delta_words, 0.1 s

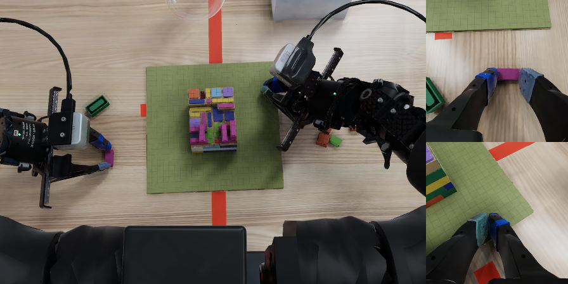R 66 836 334, -68 62 40, 51 0 86, 0. L -164 837 233, 77 64 -1, -1 0 -100, 23. Camera 849, -1 96 29, 100 1 0

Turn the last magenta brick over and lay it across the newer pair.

R left 2 up 2 away 1 tipaway 0 L left 1 away 1 ccw 1 close 9
